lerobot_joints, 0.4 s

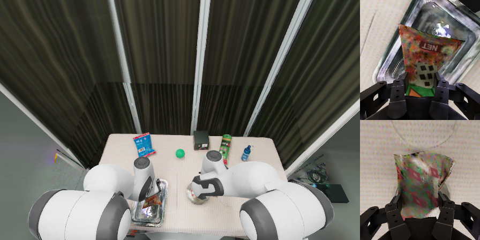R joints 6 6 15 -150 -3 155 62, 405 -92 88, -1 0 -100, -99 -12 1, 56. L joints -19 -6 16 -166 5 160 94, 345 218 86, 1 0 -100, -54 84 0, 40. Camera -58 32 1149, 67 5 -74, 9 -100 2
{"right_j1.pos": 5.8, "right_j2.pos": 5.5, "right_j3.pos": 15.1, "right_j4.pos": -149.7, "right_j5.pos": -3.2, "right_j6.pos": 154.8, "right_j7.pos": 61.6, "right_grip.pos": 66, "left_j1.pos": -19.4, "left_j2.pos": -6.0, "left_j3.pos": 15.7, "left_j4.pos": -166.1, "left_j5.pos": 5.2, "left_j6.pos": 160.4, "left_j7.pos": 93.5, "left_grip.pos": 47}

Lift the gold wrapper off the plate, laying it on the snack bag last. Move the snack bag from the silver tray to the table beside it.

{"right_j1.pos": 0.3, "right_j2.pos": -0.1, "right_j3.pos": 13.1, "right_j4.pos": -155.3, "right_j5.pos": 0.2, "right_j6.pos": 155.2, "right_j7.pos": 43.1, "right_grip.pos": 66, "left_j1.pos": -22.7, "left_j2.pos": 3.4, "left_j3.pos": 12.2, "left_j4.pos": -154.6, "left_j5.pos": -2.2, "left_j6.pos": 157.7, "left_j7.pos": 85.7, "left_grip.pos": 47}
